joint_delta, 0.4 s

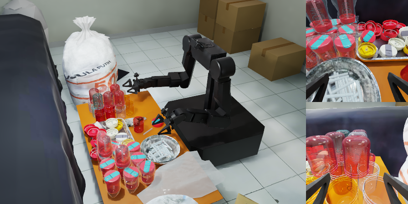R joints 0 14 -6 -94 -16 11 6, 485 -287 156, 99 12 0, 12 -99 -1, 90. L joints -2 -6 2 112 5 0 -43, 440 235 161, 92 1 -39, 0 -100 -2, 99. Camera 920 1478 1268, -28 -77 -56, -94 35 0

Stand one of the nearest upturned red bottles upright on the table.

R483501506515504503498501 L500500500500500500500499
